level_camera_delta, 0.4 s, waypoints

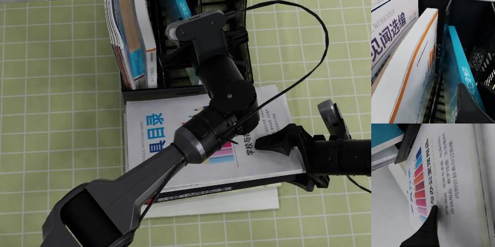R 150 957 232, -82 56 12, 46 77 -44, 76. L 7 852 438, -30 45 84, 94 -2 34, 16. Camera 1071, 0 96 30, 100 0 0

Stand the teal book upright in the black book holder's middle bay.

R502506501501501497470 L504521501496500500484
